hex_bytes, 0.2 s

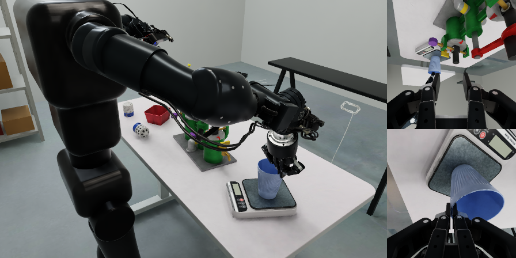R 256 514 684, 21 93 30, -60 -12 79, 5. L -53 380 1009, 61 71 -36, 52 -1 86, 39. Camera 652, 0 48 88, 100 0 0

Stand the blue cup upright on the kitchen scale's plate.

7FD7FC80480E8007FC8FE800800800800800800907
